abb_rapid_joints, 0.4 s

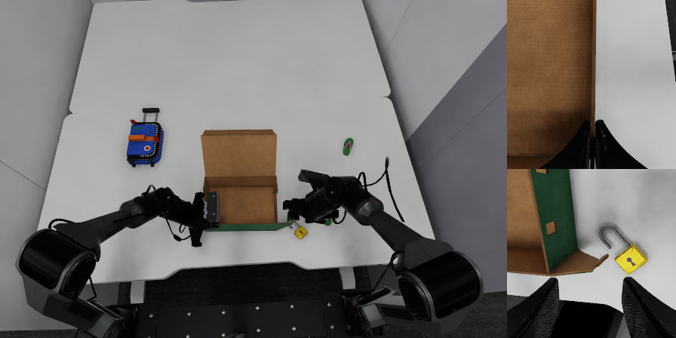R joints 19 85 -45 20 47 13, 235 -167 113, 4 30 -95, -13 -94 -31, 45. L joints -29 100 -47 -45 35 99, 237 67 66, -1 -48 -88, -100 4 0, 3. Camera -21 -36 939, 44 -2 -90, -5 -100 -1
T_ROB_R: MoveAbsJ [19.2,85.3,-45.0,19.7,47.1,13.5], vmax, fine, tool0;
T_ROB_R: g_MoveTo 45.1;
T_ROB_L: MoveAbsJ [-29.2,99.9,-47.0,-45.2,34.5,99.4], vmax, fine, tool0;
T_ROB_L: g_MoveTo 2.6;

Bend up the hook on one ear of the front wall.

T_ROB_R: MoveAbsJ [20.1,83.1,-43.0,20.1,47.8,14.9], vmax, fine, tool0;
T_ROB_R: g_MoveTo 45.3;
T_ROB_L: MoveAbsJ [-29.5,100.3,-46.6,-45.8,34.1,99.4], vmax, fine, tool0;
T_ROB_L: g_MoveTo 0.0;
